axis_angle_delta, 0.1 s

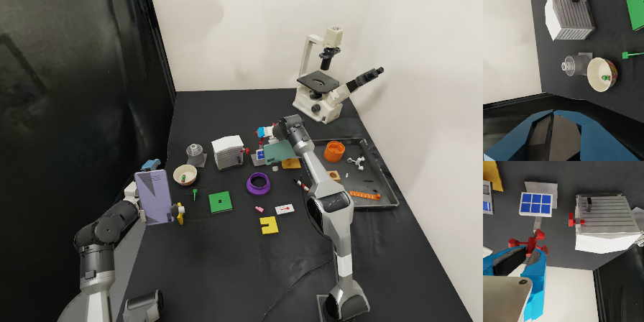R 627 -92 191, 67 16 -73, -23 97 0, 14. L 330 258 268, 87 -16 -47, -47 8 -88, 48. Camera -112 -6 858, 66 1 -75, 1 -100 -1

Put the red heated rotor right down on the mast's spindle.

right position: 0.5 0.4 -0.1; rotation: 0.40 -0.91 0.06 1.5; gripper: 0.0
left rotation: -0.84 0.34 -0.41 0.1; gripper: 4.9
